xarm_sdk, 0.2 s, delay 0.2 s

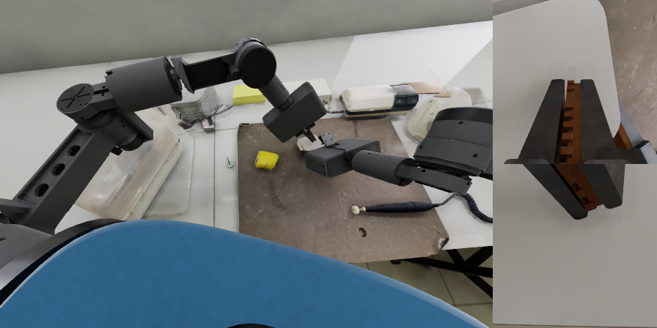R 433 -96 32, 53 37 -77, 56 -83 -1, 58. L 459 -80 54, 0 -64 -76, 46 -68 57, 0. Base. Head 15 66. Camera 147 17 486, 39 15 -91, 24 -97 -6
right.set_servo_cartesian([432.6, -96.1, 31.7, -179.4, -40.0, 33.9])
right.set_gripper_position(727)
left.set_servo_cartesian([458.6, -80.3, 53.9, 143.2, 17.4, 21.9])
left.set_gripper_position(0)
base.move(0.0, 0.0, 0.0)
head.move(14.6, 65.9)

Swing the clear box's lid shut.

right.set_servo_cartesian([432.8, -96.1, 31.9, -179.3, -40.0, 33.9])
right.set_gripper_position(660)
left.set_servo_cartesian([457.6, -81.3, 51.6, 143.3, 17.7, 22.0])
head.move(14.5, 65.9)
